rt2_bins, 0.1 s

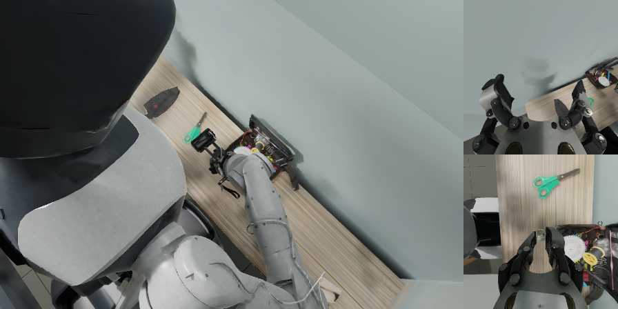R 254 8 86, 1 62 -78, 100 0 1, 18. L 353 448 356, 90 -37 -25, -38 -92 -1, 121. Camera 66 -265 994, 24 25 -94, 72 -69 0

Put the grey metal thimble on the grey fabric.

0 130 148 127 128 130 128 255 128 128 128 128 128 128 0
